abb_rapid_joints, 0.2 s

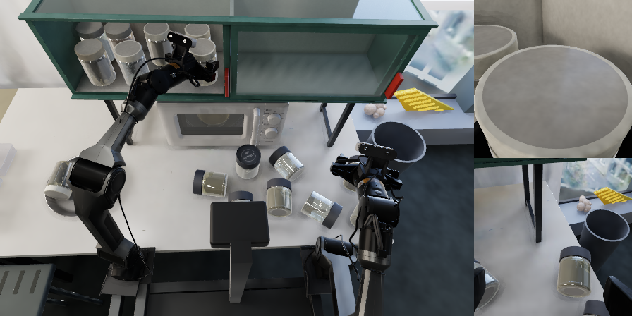R joints -14 29 -43 -6 50 7, 184 -352 297, 81 -27 -52, -32 -95 -1, 98. L joints -15 101 -98 -32 25 34, 499 73 372, 80 -52 -31, -54 -84 1, 79. Camera -197 -5 918, 54 -3 -84, -1 -100 2
T_ROB_R: MoveAbsJ [-14.3,29.3,-42.5,-6.2,50.1,7.0], vmax, fine, tool0;
T_ROB_R: g_MoveTo 98.1;
T_ROB_L: MoveAbsJ [-14.5,101.1,-98.5,-31.8,24.6,34.0], vmax, fine, tool0;
T_ROB_L: g_MoveTo 78.8;

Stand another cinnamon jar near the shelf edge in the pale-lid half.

T_ROB_R: g_MoveTo 99.2;
T_ROB_L: MoveAbsJ [-14.7,101.7,-97.9,-31.8,23.5,34.6], vmax, fine, tool0;
T_ROB_L: g_MoveTo 74.4;
